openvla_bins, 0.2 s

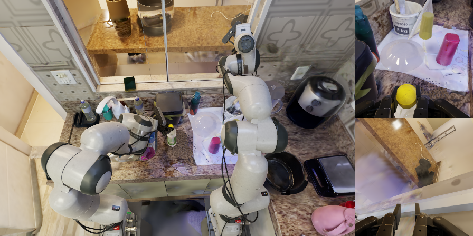R 366 -439 1134, 23 -38 90, 59 -68 -44, 27. L -38 57 1218, 70 13 70, 38 77 -52, 30. Camera 1456, -1 -54 -84

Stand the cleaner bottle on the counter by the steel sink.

128 128 128 128 128 128 74 128 128 128 129 128 128 0
